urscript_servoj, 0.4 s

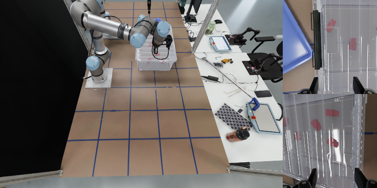R joints 69 -85 89 -80 -64 -21, 529 -303 310, -3 49 -87, -6 -87 -49, 63. L joints -88 -89 -93 -86 84 5, 505 237 325, 6 -11 -99, -5 -99 11, 58. Camera 411 -1118 995, 0 49 -87, 100 -1 0
servoj([1.2116, -1.4882, 1.5564, -1.4009, -1.1131, -0.3715]) # right
rq_move(71) # right
servoj([-1.5291, -1.5548, -1.6156, -1.5025, 1.4651, 0.0874]) # left
rq_move(86) # left

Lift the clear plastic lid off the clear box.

servoj([0.9645, -1.2292, 1.6346, -1.2053, -0.7709, -0.9374]) # right
rq_move(120) # right
servoj([-1.4128, -1.4721, -1.9025, -1.3844, 1.4043, 0.1939]) # left
rq_move(151) # left
